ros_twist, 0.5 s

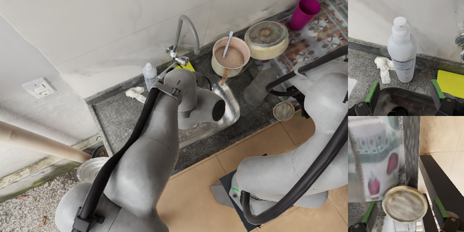R 201 -647 42, 0 17 -98, -100 0 0, 91. L 515 -158 173, 73 24 -64, 31 -95 0, 85. Camera 124 -13 1104, 25 -13 -96, -45 -89 0

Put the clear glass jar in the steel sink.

right_twist: {linear: {x: 0.003, y: 0.025, z: -0.029}, angular: {x: 0.00, y: 0.00, z: 0.15}}
right_gripper: {position: 0.091}
left_twist: {linear: {x: 0.048, y: 0.015, z: -0.015}, angular: {x: 0.00, y: 0.00, z: 0.00}}
left_gripper: {position: 0.085}
